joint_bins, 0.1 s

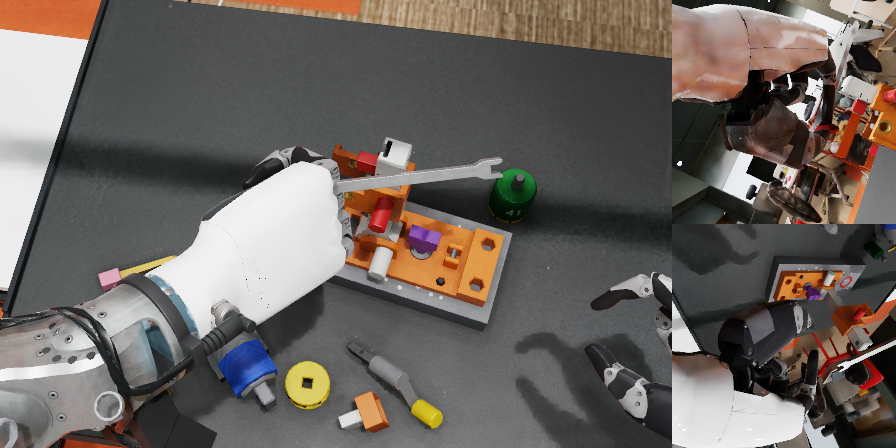R joints -8 -79 36 25 10 -63 -23, 282 -184 218, 30 82 -50, 81 6 58, 25, tips 11 84 182, 0 125 182, -11 82 116, -28 85 117, -46 87 119. L joints -103 66 -117 -43 55 39 -26, 341 44 215, 70 19 -69, -31 95 -5, 4, tips 6 -91 180, -4 -114 176, -16 -84 118, -33 -83 117, -51 -87 118. Camera 93 -33 765, 40 6 -91, 14 -99 0

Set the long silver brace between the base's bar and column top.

128 128 128 128 128 128 128 87 128 128 128 128 128 128 128 128 128 128 128 128 128 128 128 124 119 126 129 134 121 122 0 128 128 128 128 128 128 128 128 128 128 128 128 128 128 128
